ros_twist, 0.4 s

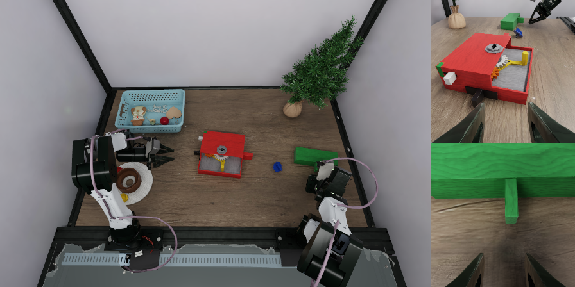R 224 -388 28, 67 -10 -74, -19 -98 -4, 34. L 297 185 114, 10 -97 -23, -99 -11 0, 35. Camera -168 -8 952, 52 2 -85, 0 -100 -2

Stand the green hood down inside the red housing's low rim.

right_twist: {linear: {x: -0.001, y: 0.000, z: -0.004}, angular: {x: 0.01, y: 0.01, z: 0.00}}
right_gripper: {position: 0.034}
left_twist: {linear: {x: 0.000, y: 0.000, z: 0.000}, angular: {x: 0.00, y: 0.00, z: 0.00}}
left_gripper: {position: 0.035}
